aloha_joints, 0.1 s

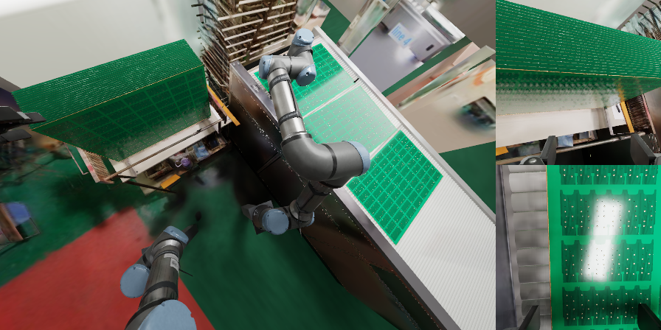R joints -101 -120 -65 -85 88 -27, 670 -574 6, 2 -4 -100, 29 -96 4, 88. L joints -57 -69 -90 -89 52 11, 486 267 308, 58 -35 -73, 9 -87 49, 71. Camera 182 -100 674, 18 -23 -96, -32 -93 16
[-0.991, -1.204, -1.574, -1.554, 0.911, 0.188, 0.80, -1.754, -2.090, -1.126, -1.477, 1.538, -0.479, 1.00]

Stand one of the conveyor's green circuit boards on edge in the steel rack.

[-1.012, -1.222, -1.570, -1.518, 0.882, 0.133, 0.80, -1.754, -2.092, -1.128, -1.475, 1.537, -0.478, 1.00]
